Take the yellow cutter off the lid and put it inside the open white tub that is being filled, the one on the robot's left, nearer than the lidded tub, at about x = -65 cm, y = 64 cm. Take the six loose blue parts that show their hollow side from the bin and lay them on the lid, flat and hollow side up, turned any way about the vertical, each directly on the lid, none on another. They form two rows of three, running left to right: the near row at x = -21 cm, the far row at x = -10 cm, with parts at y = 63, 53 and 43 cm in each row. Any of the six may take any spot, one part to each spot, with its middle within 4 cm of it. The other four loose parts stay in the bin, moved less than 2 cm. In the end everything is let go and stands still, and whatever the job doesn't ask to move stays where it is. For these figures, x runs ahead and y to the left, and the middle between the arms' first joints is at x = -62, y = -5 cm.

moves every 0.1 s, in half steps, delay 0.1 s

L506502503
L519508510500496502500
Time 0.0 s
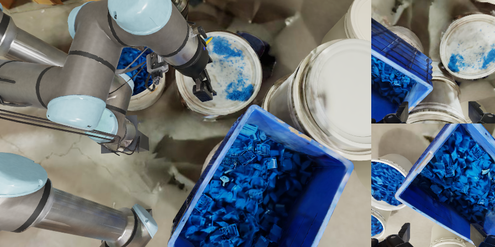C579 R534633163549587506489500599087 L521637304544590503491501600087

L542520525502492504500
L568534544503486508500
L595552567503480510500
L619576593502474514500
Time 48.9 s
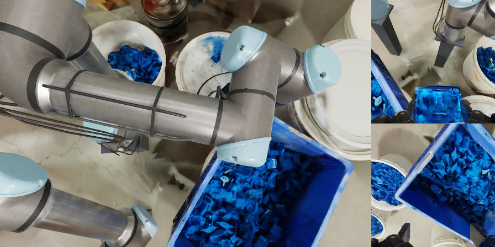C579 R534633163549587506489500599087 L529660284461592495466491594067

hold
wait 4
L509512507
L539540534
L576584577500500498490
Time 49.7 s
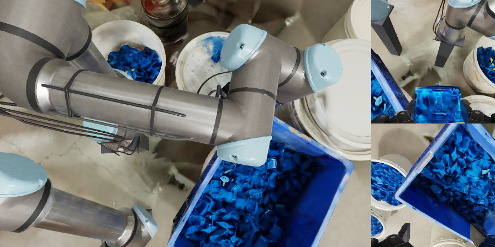C579 R534633163549587506489500599087 L530660284462592495467492594067

L616642633500500496490
L602626622
L616672673
L584636638
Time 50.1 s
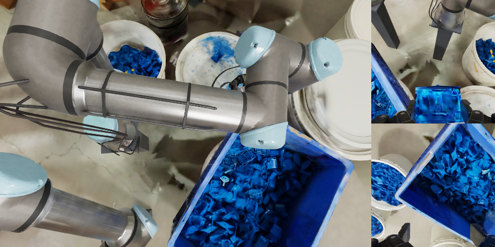C579 R534633163549587506489500599087 L542674297463593495467492594067

L589690699500500498490
L563650658
L558712726
L539668679
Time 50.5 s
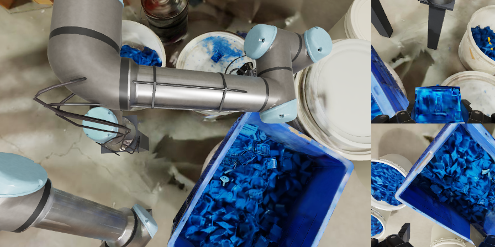C579 R534633163549587506489500599087 L552694318464593495467492594067

L520730746502500498490
L507680694
L475738751
L469688694
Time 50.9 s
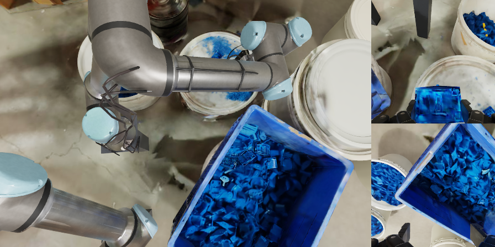C579 R534633163549587506489500599087 L556718344465593495467492594067

L468642643
L436686682500500502490
L445646641
L401706692500500504490
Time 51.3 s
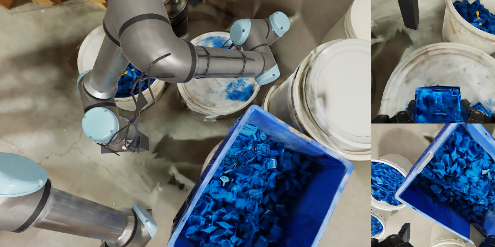C579 R534633163549587506489500599087 L551739365465593495467492594067

L415662650
L381698674
L403652630
L379670638500498504490
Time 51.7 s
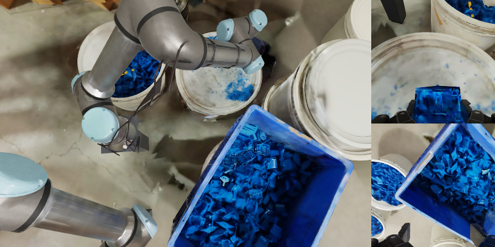C579 R534633163549587506489500599087 L540760385464593495467492594067

L372666627
L382644604
L413604575
L443564544
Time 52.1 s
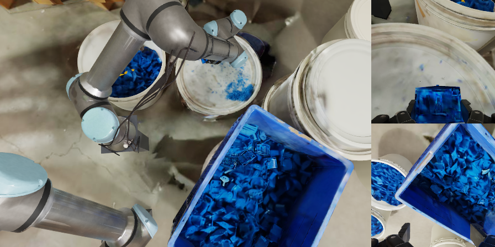C579 R534633163549587506489500599087 L526778399463593495466491594067

L467536523
L483518510
L489510505
L492506503
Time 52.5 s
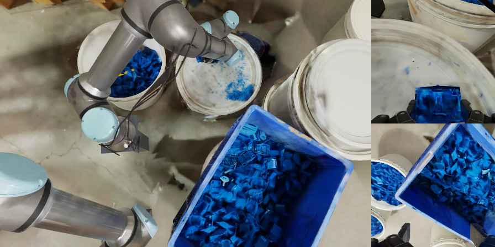C579 R534633163549587506489500599087 L523782402462593495466491594067

L494504501
L496502500
hold
hold
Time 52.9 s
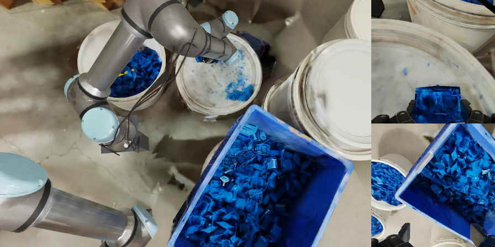C579 R534633163549587506489500599087 L522782402462592495466491594067

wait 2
L502508500
L502518500
L502522500
L502522500
L504516500500500500517
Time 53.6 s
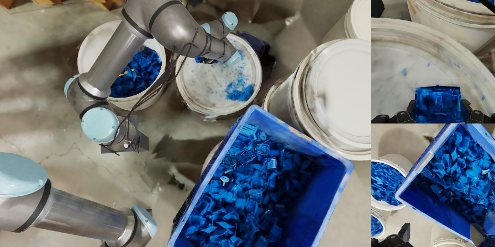C579 R534633163549587506489500599087 L522784402462592495466491594067

L504510500500500500517
L504506500500500500517
L504502500500500500517
L502500500500500500516
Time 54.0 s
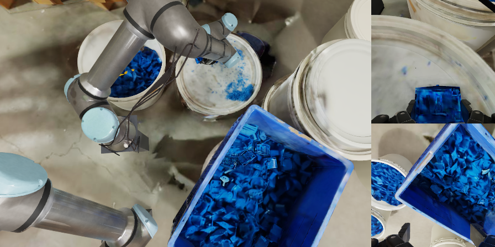C579 R534633163549587506489500599087 L522786402462592495466491594083

L502500500
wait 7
L506480497
L515458494
L525418471500504498483
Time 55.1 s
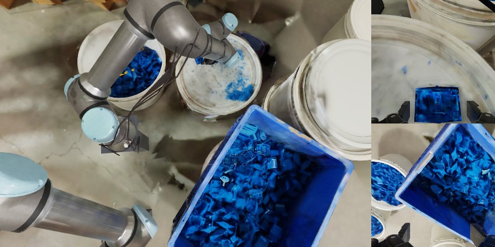C579 R534633163549587506489500599087 L522785401462592494466492594084

L534384449499508494483
L535366419497512490483
L531358395498516486490
L524390412497514488494
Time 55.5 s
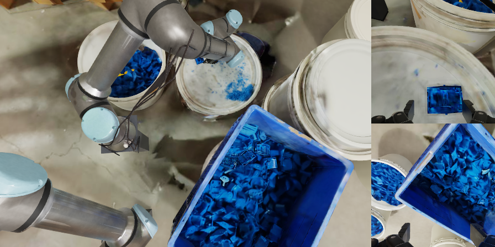C579 R534633163549587506489500599087 L526772395464593495469493595067

L521394400497516488500
L522396390498516486500
L524388374498518484500
L525382360496518481500
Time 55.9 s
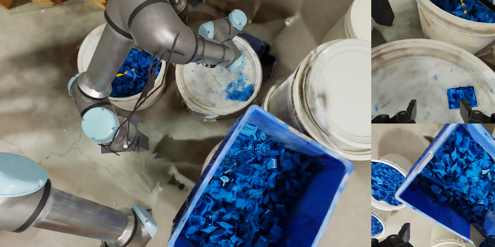C579 R534633163549587506489500599087 L529759382469595496475496597067

L520408390498514486500
L518408385498514486500
L521406380498516486500
L523396366498518484500
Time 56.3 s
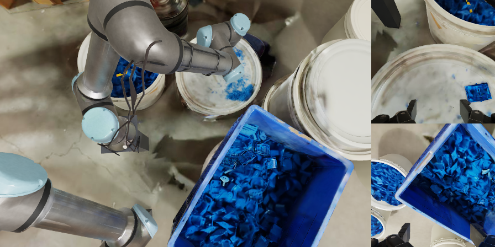C579 R534633163549587506489500599087 L532747367475597497481498598067

L526388354496520483500
L520412386497516488500
L521412382497516488500
L523410378498516486500
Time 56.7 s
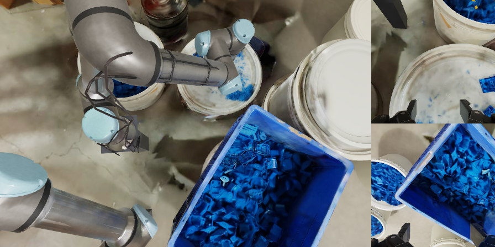C579 R534633163549587506489500599087 L535735351480598497489500599067

L527400364498518484500
L530392354496518483500
L522416386497514488500
L525414382496514485500
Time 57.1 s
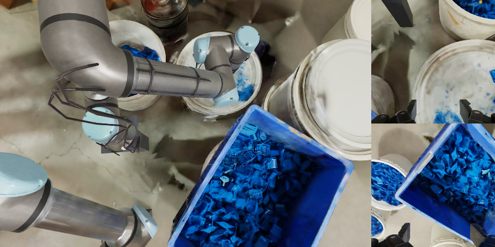C579 R534633163549587506489500599087 L538723336487599497496502600067

L527412376498516486500
L533404363496518483500
L536396351496520483500
L527418384497514488500
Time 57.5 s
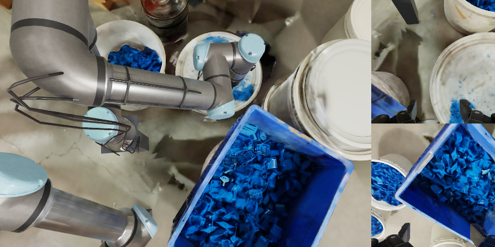C579 R534633163549587506489500599087 L542712320492600497503504600067

L529416380497516488500
L533412377498516486500
L539402363496518483500
L542394352496518481500
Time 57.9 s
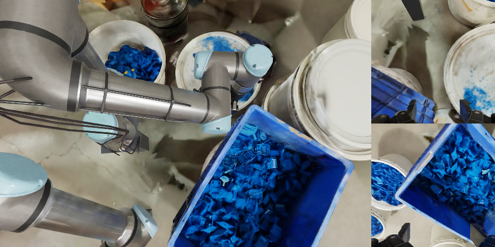C579 R534633163549587506489500599087 L546702306497600496510504599067

L533416383498514486500
L532422391497514488500
L529426395497514488500
L523444420497510492500
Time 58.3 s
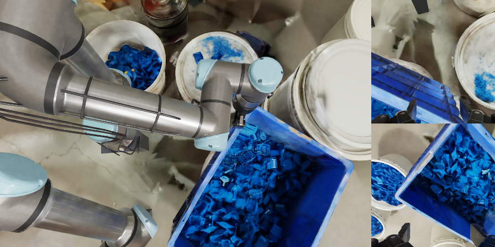C579 R534633163549587506489500599087 L550692291503600495517505598067

L516460443499508494500
L509476469
L506486485
L503492494
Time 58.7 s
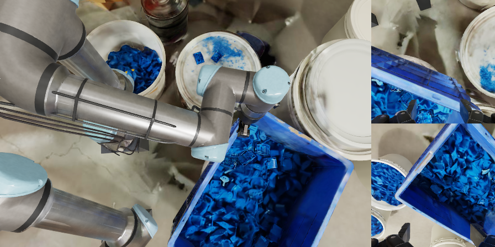C579 R534633163549587506489500599087 L552688284505600494520505598067

L502494498
L500496500
hold
hold
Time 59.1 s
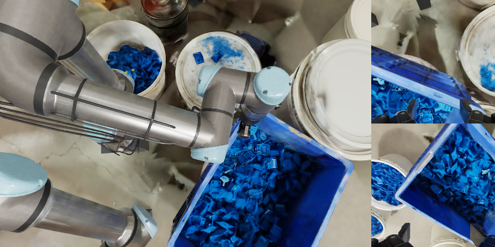C579 R534633163549587506489500599087 L552687284506600494520505598067

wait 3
L519516492
L564554471500500498500
L623612443
L672672414498500496500
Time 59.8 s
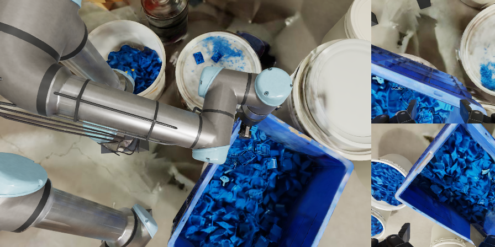C579 R534633163549587506489500599087 L556690282506600494520505598067

L649652426
L654688414
L640696416498500496500
L606658435
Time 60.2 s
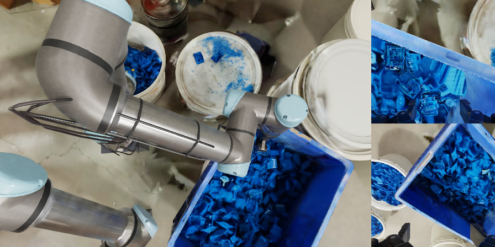C579 R534633163549587506489500599087 L576711272507600493520505598067

L582634446
L550588465
L530554479
L515530488
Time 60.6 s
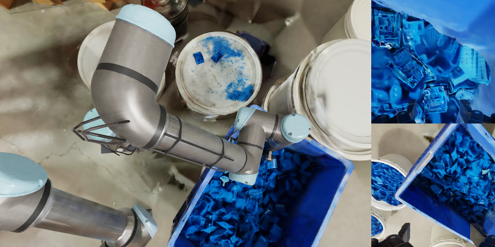C579 R534633163549587506489500599087 L585725266508599493520505598067

L509516493
L504508496
L502506496
L502504498
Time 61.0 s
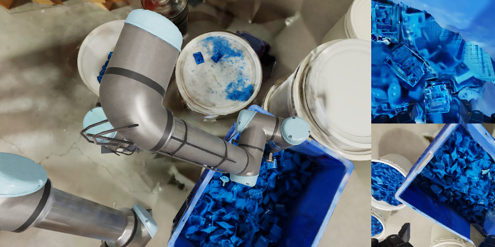C579 R534633163549587506489500599087 L586727266509599493520505598067

hold
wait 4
L500510500498500502500
L500522498496498502500
L500534496494498503500
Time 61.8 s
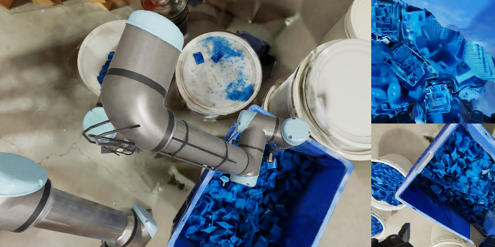C579 R534633163549587506489500599087 L586728265508599493520506598067

L500540496494498503500
L500544496
L500540498
L500536498
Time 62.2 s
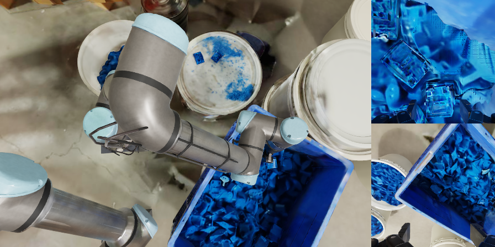C579 R534633163549587506489500599087 L586733265507599490520508598067

L500528500
L500520500
L498514502500500500460
L498510502500500500460
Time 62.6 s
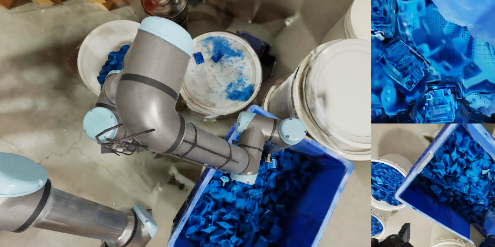C579 R534633163549587506489500599087 L587736264507599490519508598067

L498506502500500500460
L498504502
L498502502500500500460
L498502502500500500460
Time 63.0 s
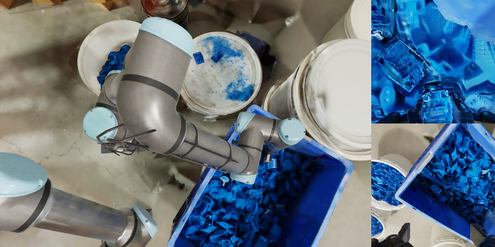C579 R534633163549587506489500599087 L587736264507599490519508598047

L498502502500500500460
L498502502500500502460
L496502502
L496502502
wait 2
